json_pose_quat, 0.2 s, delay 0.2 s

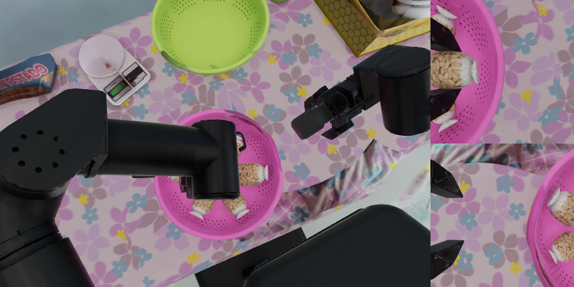R 282 -268 153, 0 0 -100, 98 17 0, 65. L 294 104 120, 8 20 -98, 94 -35 1, 53. Camera 196 57 951, 17 -7 -98, -38 -92 0
{"right": {"position": [0.282, -0.268, 0.153], "rotation": [0.002, 0.643, 0.766, 0.001], "gripper": 0.065}, "left": {"position": [0.294, 0.104, 0.120], "rotation": [0.057, -0.816, -0.568, -0.090], "gripper": 0.053}}

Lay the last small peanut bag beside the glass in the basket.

{"left": {"position": [0.289, 0.104, 0.093], "rotation": [0.060, -0.814, -0.571, -0.084], "gripper": 0.040}}
